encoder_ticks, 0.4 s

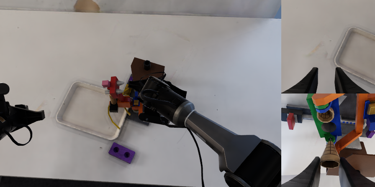R joints 42 108 -84 -29 56 -111, 356 -35 159, 49 -7 -87, 15 99 1, 23. L joints 8 49 -46 -2 54 1, 227 331 247, 58 12 -80, 17 -99 -3, 22. Camera -1 -14 873, 43 4 -90, 6 -100 -2
2528,3271,1089,1718,2684,784,23,2135,2601,1530,2029,2662,2057,22

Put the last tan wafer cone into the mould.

2526,3288,1111,1702,2653,802,21,2135,2601,1530,2030,2662,2057,23
